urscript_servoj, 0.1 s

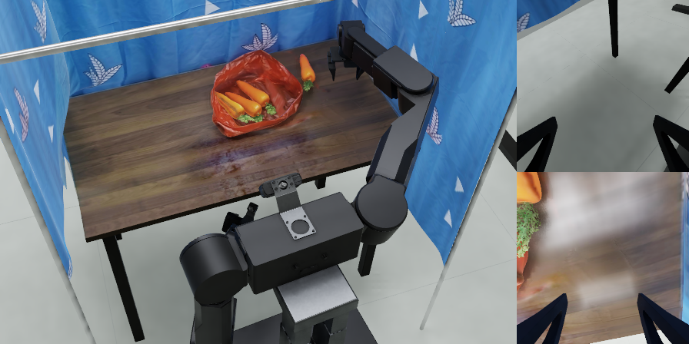R joints -107 44 110 -57 -104 -31 89, 670 -428 110, 0 -1 -100, -35 -94 1, 69. L joints 1 -2 -28 94 -4 -18 -34, 494 -43 -226, 64 -55 -53, -71 -69 -13, 99. Torso joints 200. Base. Camera -616 401 1400, 60 -25 -76, -39 -92 0
servoj([-1.8600, 0.7738, 1.9261, -0.9940, -1.8221, -0.5389, 1.5615]) # right
rq_move(78) # right
servoj([0.0119, -0.0421, -0.4906, 1.6423, -0.0736, -0.3063, -0.5886]) # left
rq_move(3) # left
set_torso([0.200])
set_base([0.000, 0.000, 0.0000])

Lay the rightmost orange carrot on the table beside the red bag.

rq_move(77) # right
set_base([0.010, -0.001, 0.0043])
